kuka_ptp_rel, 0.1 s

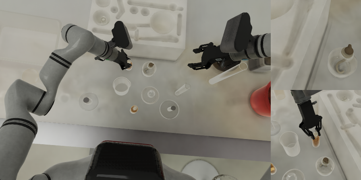R joints 47 67 -91 -67 -87 -96 125, 408 -212 294, 15 47 -87, 96 -29 1, 53. L joints -55 -111 90 57 127 77 -137, 431 26 115, 15 -44 -88, -95 -32 0, 21. Camera 154 12 854, 20 -4 -98, 9 -99 6

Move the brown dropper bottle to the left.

R: GRIP(53.9)
L: PTP_REL {A1 0.74, A2 0.32, A3 -0.10, A4 0.69, A5 -0.12, A6 0.39, A7 0.31}
L: GRIP(5.4)
